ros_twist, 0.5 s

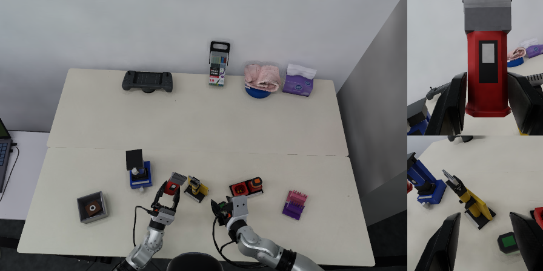R 303 -61 147, 80 46 -39, 34 -88 -34, 49. L 328 93 185, 92 -30 27, -20 -92 -34, 36. Camera 26 -6 1099, 47 1 -88, 4 -100 1

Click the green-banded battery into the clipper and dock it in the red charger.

right_twist: {linear: {x: -0.017, y: 0.192, z: 0.087}, angular: {x: 0.52, y: 0.12, z: 0.09}}
right_gripper: {position: 0.050}
left_twist: {linear: {x: -0.014, y: 0.022, z: -0.027}, angular: {x: 0.51, y: -0.47, z: 0.63}}
left_gripper: {position: 0.000}
